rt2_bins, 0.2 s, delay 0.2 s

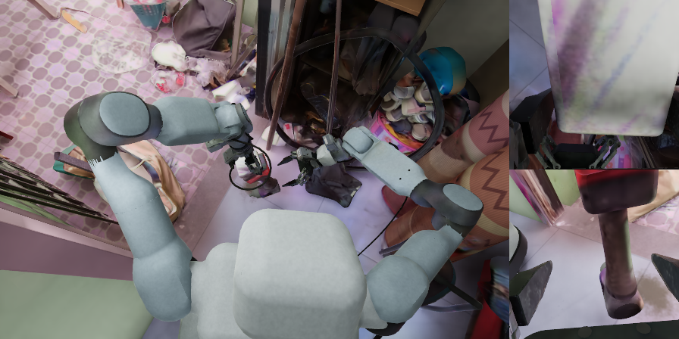R 402 -20 306, -28 81 -52, 96 21 -19, 89. L 413 67 371, -4 -32 -95, 92 35 -16, 78. Camera 3 53 1427, 35 2 -94, 7 -100 1

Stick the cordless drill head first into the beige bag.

0 118 114 137 128 128 129 25 130 142 137 134 126 152 164
